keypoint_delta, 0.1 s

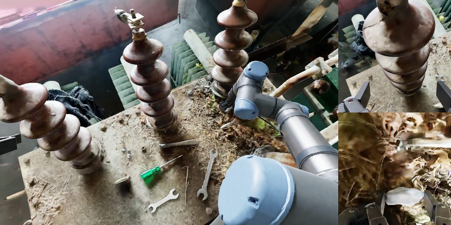R 306 810 371, 0 100 0, -91 0 -42, 54. L -393 425 110, -4 87 48, 100 2 4, 87. Camera 857, 2 92 39, 100 -2 0

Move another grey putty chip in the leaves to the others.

R486493492466500482536500518 L500500500505500500496500500
